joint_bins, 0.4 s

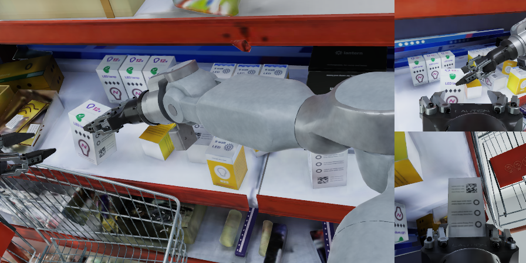R joints 23 80 -70 65 -86 12 17, 595 281 139, 20 90 -39, -91 32 26, 62. L joints 3 15 46 -119 -83 3 14, 473 324 199, 78 -46 -43, -50 -86 0, 79. Camera -3 -188 705, 68 28 -68, 20 -96 -20

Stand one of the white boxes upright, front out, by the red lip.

140 138 110 121 96 122 136 146 128 128 128 128 128 128 128 200
